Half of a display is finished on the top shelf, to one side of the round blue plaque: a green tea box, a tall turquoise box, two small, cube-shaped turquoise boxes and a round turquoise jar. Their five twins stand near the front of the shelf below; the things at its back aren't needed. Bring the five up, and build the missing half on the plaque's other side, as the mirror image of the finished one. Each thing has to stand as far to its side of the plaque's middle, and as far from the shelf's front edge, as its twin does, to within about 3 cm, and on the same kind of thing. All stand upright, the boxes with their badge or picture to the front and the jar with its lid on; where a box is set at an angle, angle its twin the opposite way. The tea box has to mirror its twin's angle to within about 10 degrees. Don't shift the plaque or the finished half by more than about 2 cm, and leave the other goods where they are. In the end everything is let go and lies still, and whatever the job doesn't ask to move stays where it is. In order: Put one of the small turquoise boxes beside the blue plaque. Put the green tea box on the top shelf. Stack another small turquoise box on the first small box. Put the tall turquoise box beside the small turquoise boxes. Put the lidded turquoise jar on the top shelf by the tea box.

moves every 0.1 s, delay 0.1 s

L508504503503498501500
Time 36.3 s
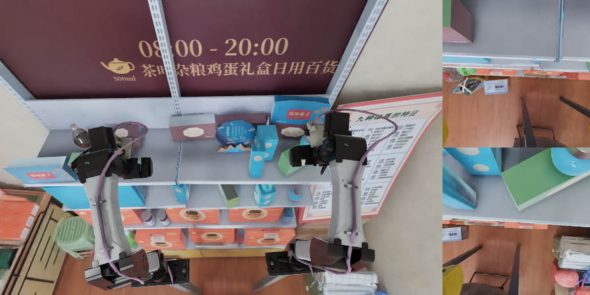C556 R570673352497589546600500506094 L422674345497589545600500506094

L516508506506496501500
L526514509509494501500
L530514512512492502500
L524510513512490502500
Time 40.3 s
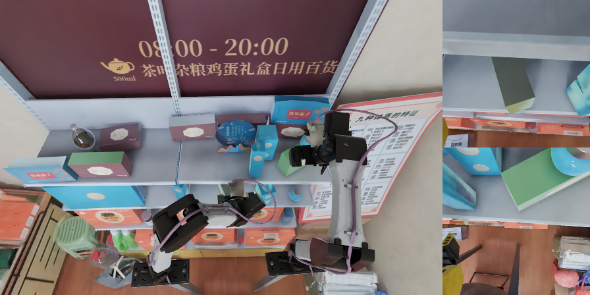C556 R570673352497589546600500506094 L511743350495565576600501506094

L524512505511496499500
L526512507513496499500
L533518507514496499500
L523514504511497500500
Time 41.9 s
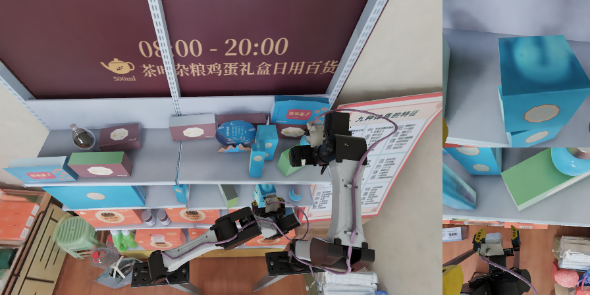C556 R570673352497589546600500506094 L548773356490538592599495512094

L500512502508495507500
L500511503508495507500
L503512504508495506500
L498511502507496507500
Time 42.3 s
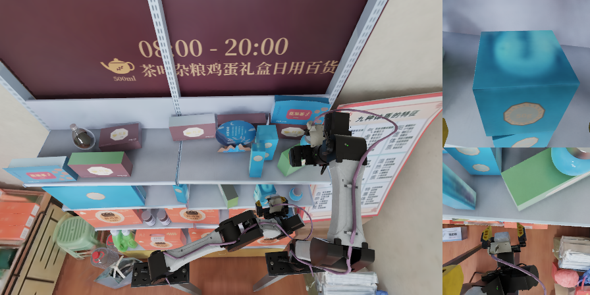C556 R570673352497589546600500506094 L553777358487532594599494515094

L494511502505497508500
L493508503505497507500
L495506505505497506500
L494506506505497507500
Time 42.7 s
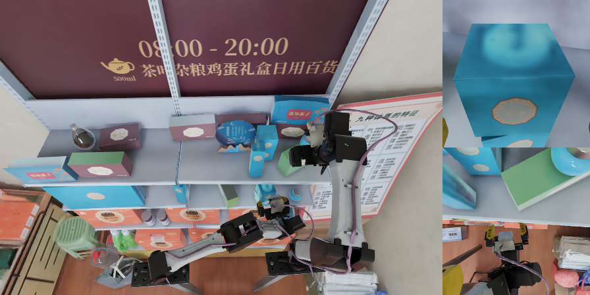C556 R570673352497589546600500506094 L554779359486529595598494517094

L494507506504497507500
L493508507504497507500
L492507506504497508500
L490505504503498508500
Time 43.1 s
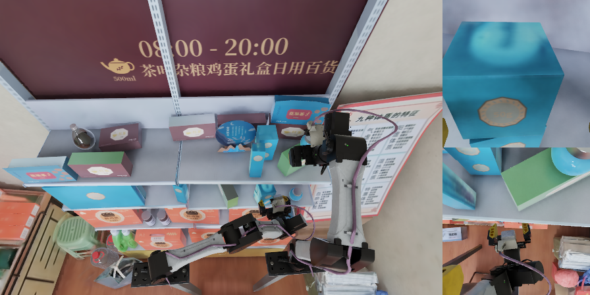C556 R570673352497589546600500506094 L556781360486527595598493517094

L489504502503498507500
L490503501503498507500
L489503501503498506500
L490503501503497506500
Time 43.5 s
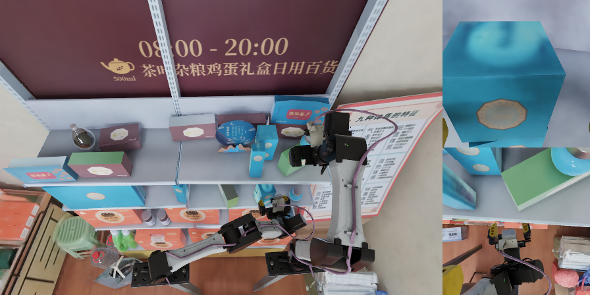C556 R570673352497589546600500506094 L556781361485527595598495517094

L491504501502498505500
L492504501501498504500
L495503501
L497501500
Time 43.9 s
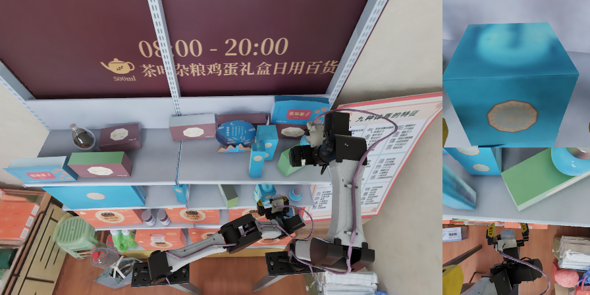C556 R570673352497589546600500506094 L554781361482524595598499518094

hold
hold
L502500500
L502499500
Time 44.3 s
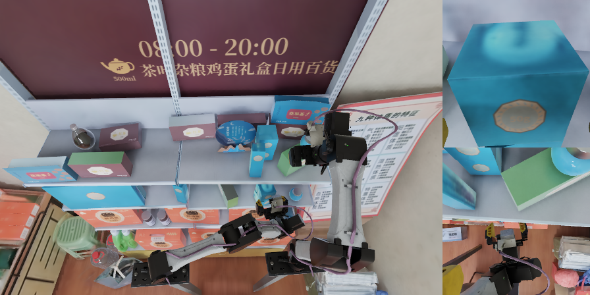C556 R570673352497589546600500506094 L553782361481524595598501519094

L502499500
L502499500
hold
L502499500
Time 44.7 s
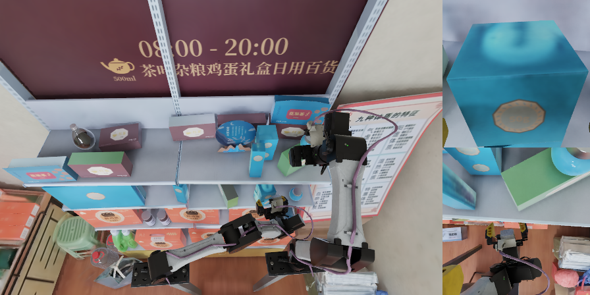C556 R570673352497589546600500506094 L553782361481524595598501519094

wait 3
L499501505
L498502510499499501500
L497503515
L497505518
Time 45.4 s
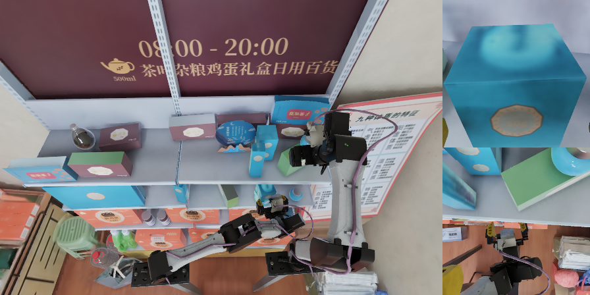C556 R570673352497589546600500506094 L553781362481524595598499520094

L496506516499499502500
L499505513
L501504510
L501503508499500500500
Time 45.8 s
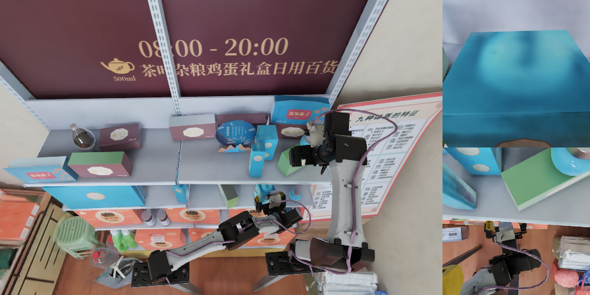C556 R570673352497589546600500506094 L551783367478523595597500522094

L502503509
L500503510
L498504507
L499504505
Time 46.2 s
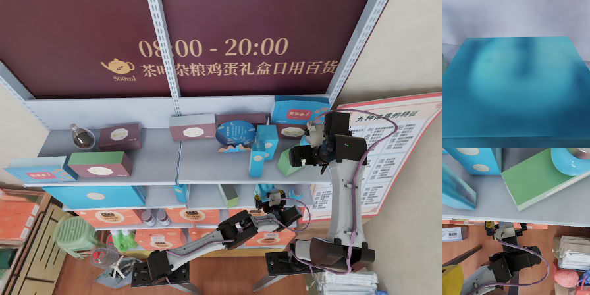C556 R570673352497589546600500506094 L551782370477523595597499524094

L501505502
L501505501
L502505500
L502505500
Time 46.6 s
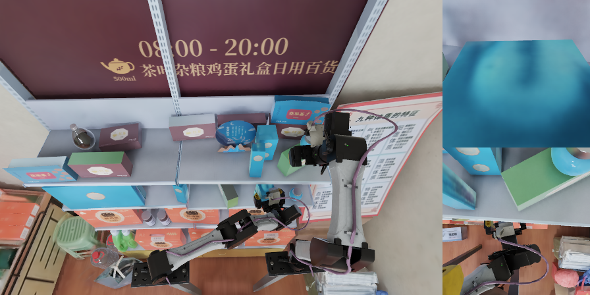C556 R570673352497589546600500506094 L551782370477522595597500524094

L501505500
L500504500
L499503500
L499502500
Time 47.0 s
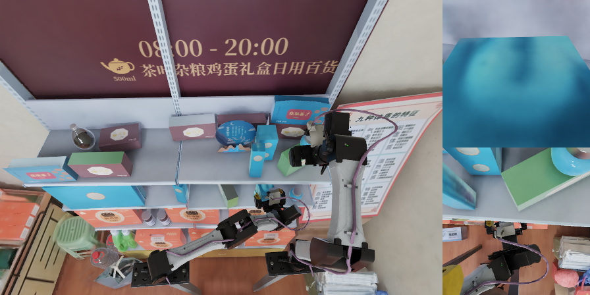C556 R570673352497589546600500506094 L551783371478524595597499522094

L498501500
hold
hold
hold
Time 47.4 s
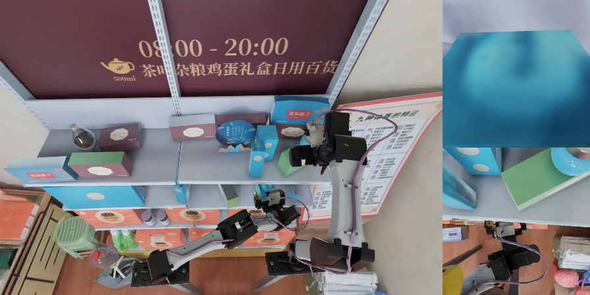C556 R570673352497589546600500506094 L551784370478524595598500522094

L501498500501499499460
L501498500501499499460
L501497500501499499479
L501497500501499499484
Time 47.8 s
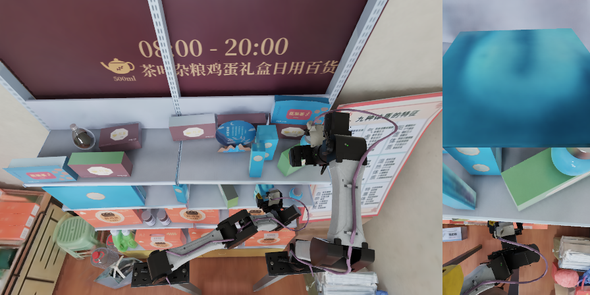C556 R570673352497589546600500506094 L551784370478524595597501522070

L501498500501500499485
L501498500501500499485
L502482494
L503466488
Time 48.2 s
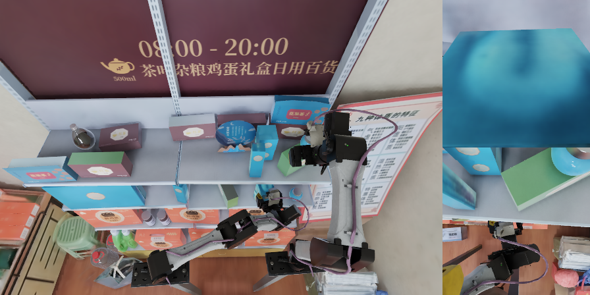C556 R570673352497589546600500506094 L551784370478524595597501523069

L503466490
L507467493
L511470497502500496490
L509472499502500496490
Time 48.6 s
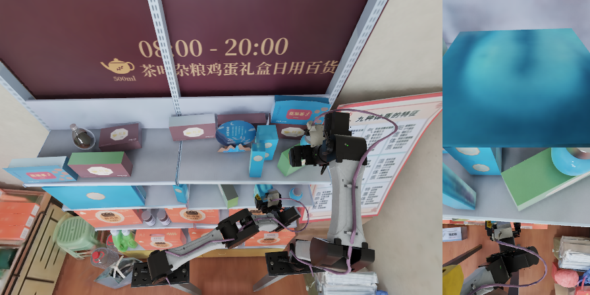C556 R570673352497589546600500506094 L549783368477525594597503523069

L509473500502500497490
L510472501502500496490
L510473501502500496490
L509478500502500496490
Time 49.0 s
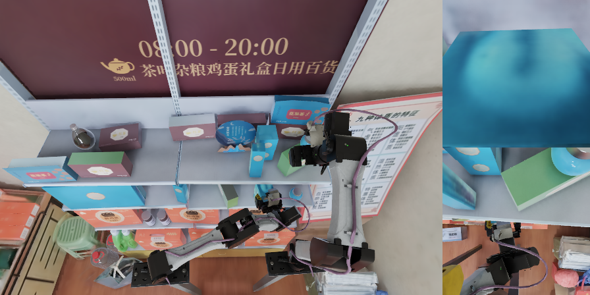C556 R570673352497589546600500506094 L549780368477525594597503523069

L504489499
L499500499
L496507499
L496506500
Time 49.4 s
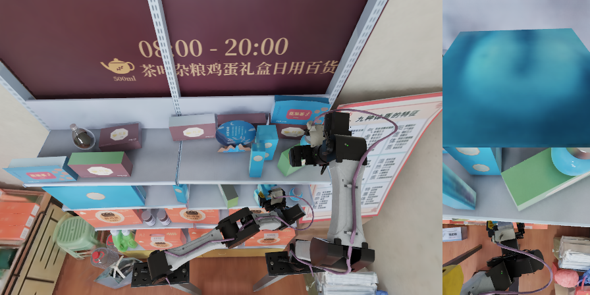C556 R570673352497589546600500506094 L552774368479525595597499522069

L497505501
L497505501
L497505500
L497505501
L497505501
L497505500
L498505500
L495497495501502499490
L492490491502505496490
L484479484502509494490
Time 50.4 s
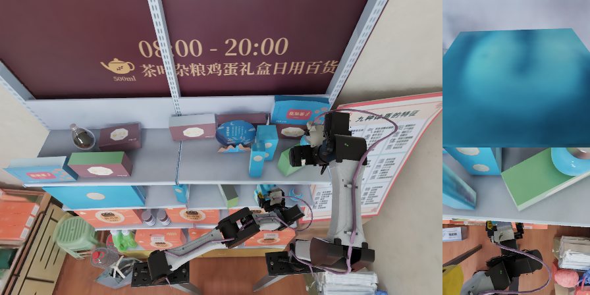C556 R570673352497589546600500506094 L549777367478524594597501522069

L492456483503512487490
L500442483504513481490
L505441484504513480490
L501451483503513483490
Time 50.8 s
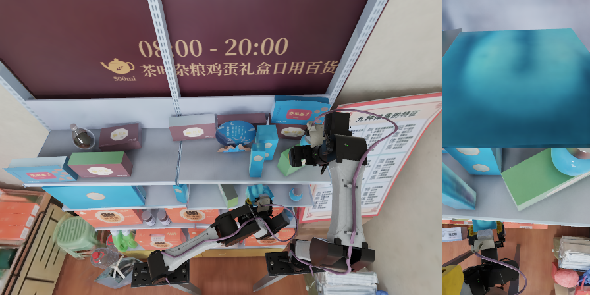C556 R570673352497589546600500506094 L536774359484524596599505516069

L492466483502511489490
L485475482501509493490
L483477483500508494490
L482475483500507494490
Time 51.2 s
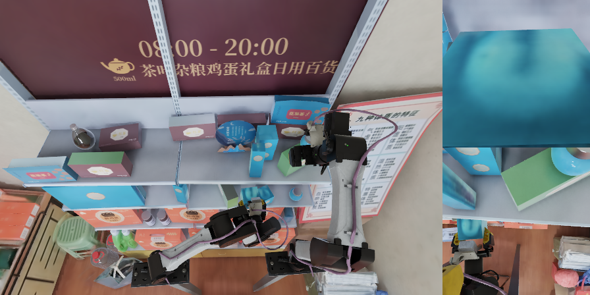C556 R570673352497589546600500506094 L526768353490523597599503510069

L482473484499507494490
L481474484499506494490
L492479489499506494490
L492477489500506493490
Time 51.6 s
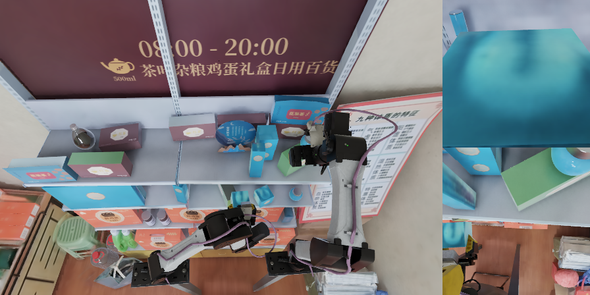C556 R571673352497589546600500506094 L515764347491523597600506508069

L489474488500506493490
L482470486499506494490
L476460487499505493490
L472453488500505492490
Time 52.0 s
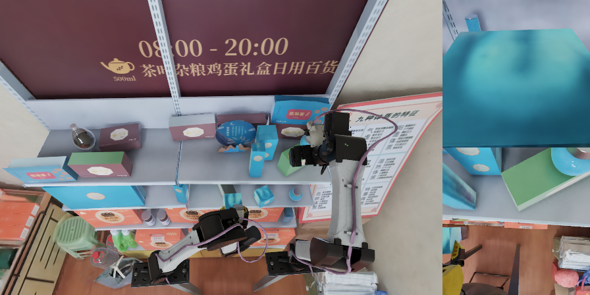C556 R571673352497589546600500506094 L505759343493523597600507506069

L468447491500505492490
L467445495499504493490
L469444502499504493490
L468445508499504495490
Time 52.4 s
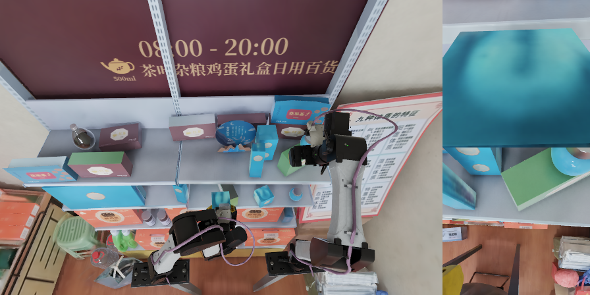C556 R571673352497589546600500506094 L492742339494522597600503505069

L467451515498505499490
L468455520497506502490
L471460530496507503490
L475465536496509504490
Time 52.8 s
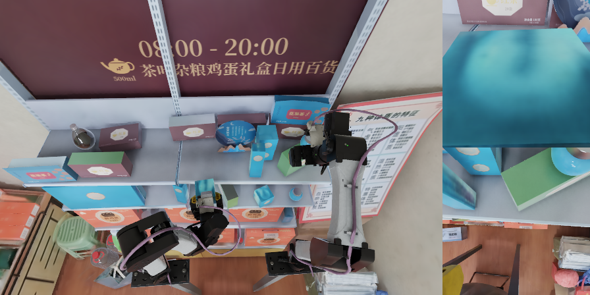C556 R571673352497589546600500506094 L478723345490520597599496511069

L485478537496512505490
L498486537496514505490
L508484539498516502490
L516483529500515499490
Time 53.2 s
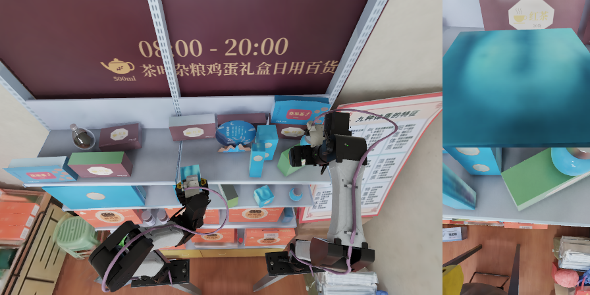C556 R571673352497589546600500506094 L465717357486524596599501514069

L517484531501514498490
L518486535502513498490
L516484545503512497490
L515482534504511496490
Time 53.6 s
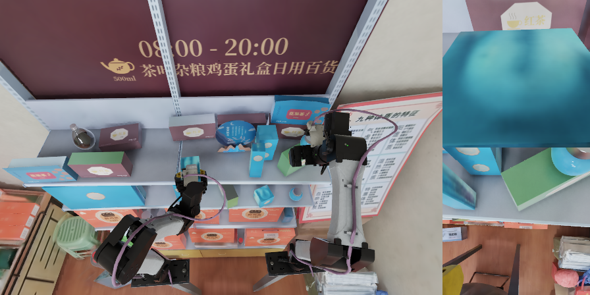C556 R571673352497589546600500506094 L464716367490528596599504510069

L522480534506512495490
L527481537507512495490
L529483546507512495490
L531484548508511495490
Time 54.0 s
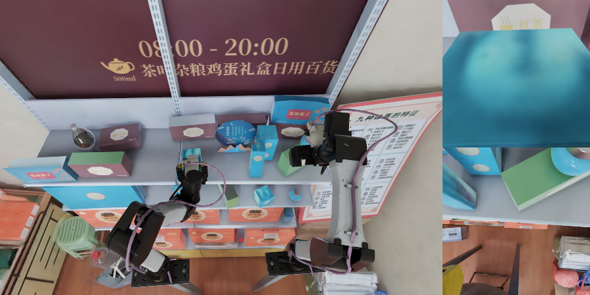C556 R571673352497589546600500506094 L465718378492530595600505507069

L534483546509511494490
L534482539509511494490
L531489533509510494490
L527494527509509494490
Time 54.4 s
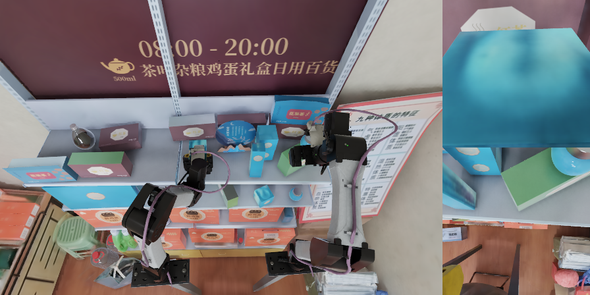C556 R571673352497589546600500506094 L471721390495531595600505503069

L524495522509509495490
L520495516509508495490
L518490513510508494490
L516488512510507494490
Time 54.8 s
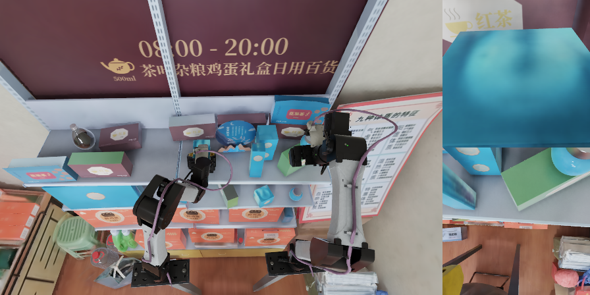C556 R571673352497589546600500506094 L474727395497531595600505502069

L515491509508507494490
L514493508507507495490
L514495506506507496490
L513498505505507496490
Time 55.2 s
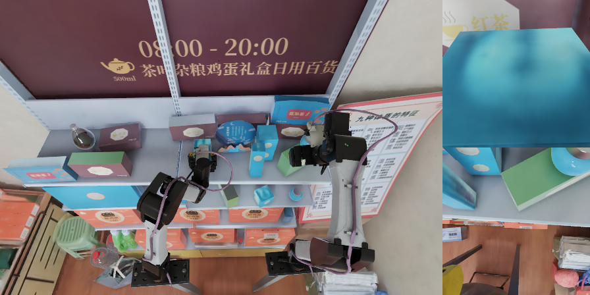C556 R571673352497589546600500506094 L475728396498527596600503502069

L512500504504507497490
L512503503503507498490
L512503502502507498490
L511502502501507499490
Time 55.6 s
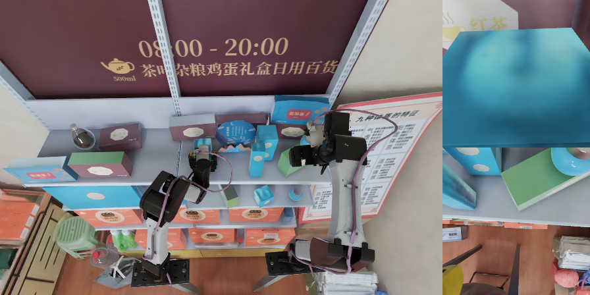C556 R571673352497589546600500506094 L475728397498524597600501502069

L511502501501507499490
L511502501500507499490
L511502501500507499490
L511502501500507499490
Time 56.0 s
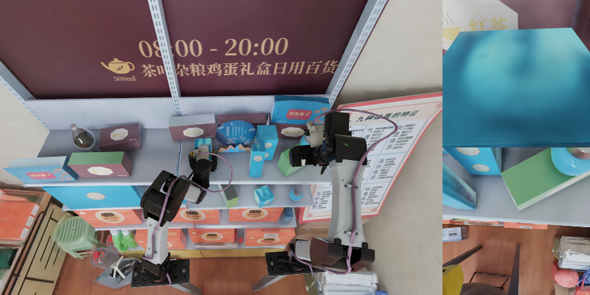C556 R571673352497589546600500506094 L475728397498524597600500502069

L510502501500507499490
L508502500500506499490
L506502500500505499490
L504502499
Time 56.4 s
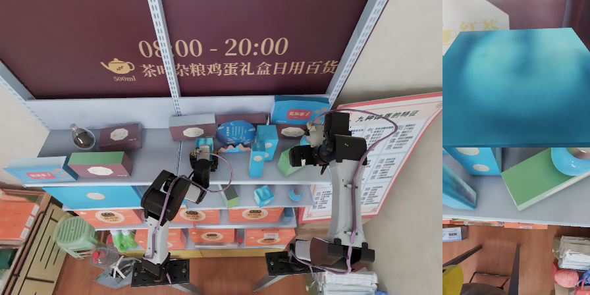C556 R571673352497589546600500506094 L477728398502523597600500498069

L502502499
L501502499
L499502499
L499502499
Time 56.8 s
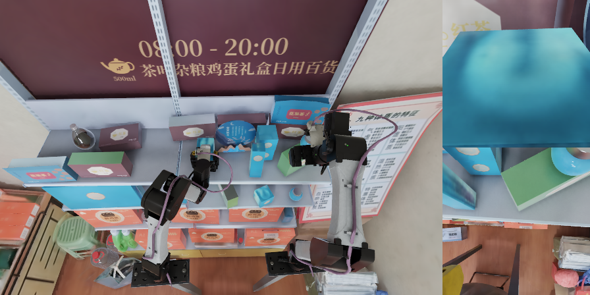C556 R571673352497589546600500506094 L478728398505522597600500495069

L499502499
L499502499
L499502499
L499502499
L499502499
L499502499
L499502499499499501526
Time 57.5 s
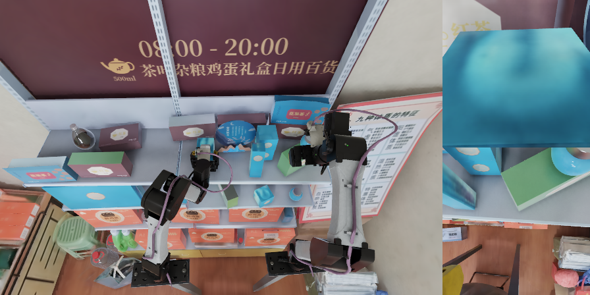C556 R571673352497589546600500506094 L478728398505522597600500495069

L499502499499499501526
L498501499499499501518
L498496500
L499493501
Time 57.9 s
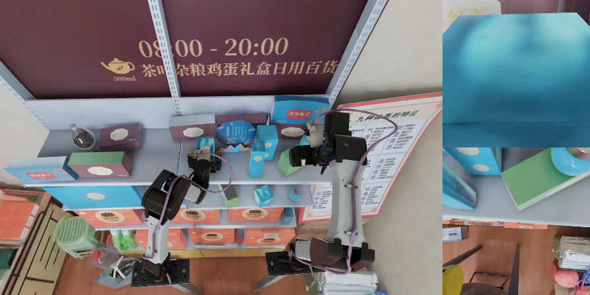C556 R571673352497589546600500506094 L478731397505526597600500495094

L500492501
L500486495
L500481490
L498476484503499500500
L499469481504498499500
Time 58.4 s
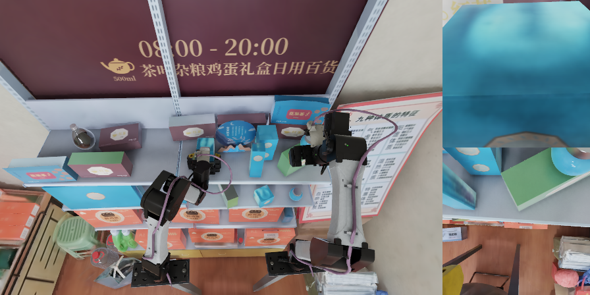C556 R571673352497589546600500506094 L477731395504527596600500495094

L498470478503497499500
L496474476502497499500
L493479469501496499500
L492482463501494498500
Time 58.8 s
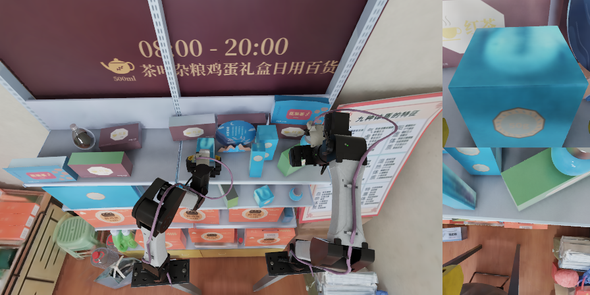C556 R571673352497589546600500506094 L477724388504526597600500495094

L493486472501495498500
L494488471500493499500
L492491468499491499500
L492494465498490500500
